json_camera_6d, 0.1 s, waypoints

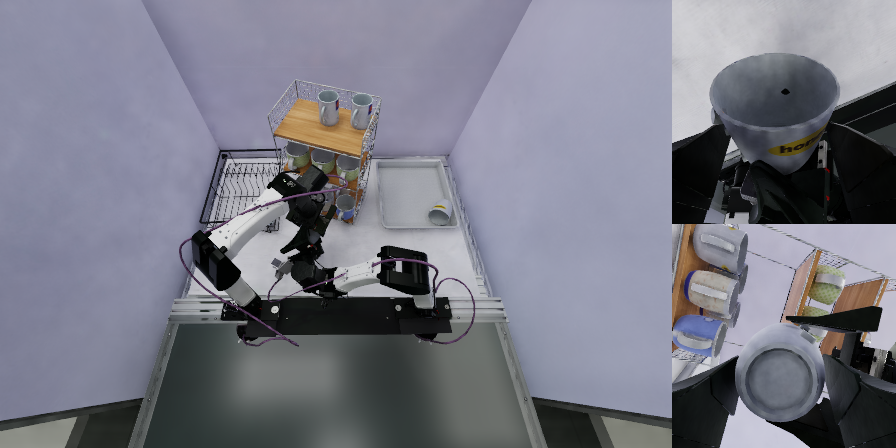R -95 29 853, -29 -79 54, -35 -44 -83, 79. L -83 12 848, 20 27 94, 88 37 -30, 91. Camera 956, -1 -50 -87
{"right": {"position": [-0.095, 0.029, 0.853], "rotation": [-0.891, 0.429, 0.148, -0.350, -0.442, -0.826], "gripper": 0.079}, "left": {"position": [-0.083, 0.012, 0.848], "rotation": [0.432, -0.887, 0.164, 0.878, 0.373, -0.299], "gripper": 0.091}}

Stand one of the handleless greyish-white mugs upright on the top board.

{"right": {"position": [-0.095, 0.029, 0.852], "rotation": [-0.894, 0.424, 0.147, -0.346, -0.442, -0.827], "gripper": 0.038}, "left": {"position": [-0.082, 0.012, 0.849], "rotation": [0.434, -0.885, 0.170, 0.878, 0.374, -0.299], "gripper": 0.087}}
